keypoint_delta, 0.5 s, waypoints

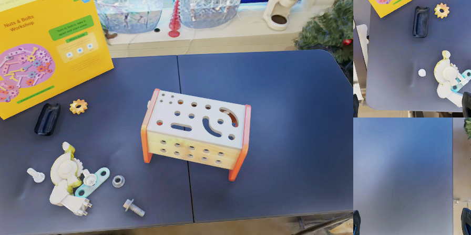R 476 310 323, -6 86 50, 99 -1 13, 98. L -402 328 217, -5 89 45, 99 0 12, 98. Camera 631, 1 83 56, 100 -1 0

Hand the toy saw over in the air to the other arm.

L505527527452502483568510489
